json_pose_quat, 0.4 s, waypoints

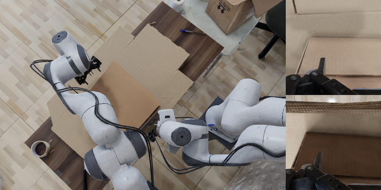R 231 -16 180, 32 -2 -95, -2 100 -2, 88. L 629 2 185, -25 -1 -97, -1 -100 2, 88. Camera 180 131 1375, 16 -18 -97, -75 -66 0
{"right": {"position": [0.231, -0.016, 0.180], "rotation": [0.162, -0.009, 0.987, -0.011], "gripper": 0.088}, "left": {"position": [0.629, 0.002, 0.185], "rotation": [0.007, 0.992, -0.007, -0.128], "gripper": 0.088}}

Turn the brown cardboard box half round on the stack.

{"right": {"position": [0.235, -0.012, 0.183], "rotation": [0.174, -0.001, 0.985, -0.001]}, "left": {"position": [0.636, 0.011, 0.184], "rotation": [-0.003, 0.993, 0.002, -0.121]}}
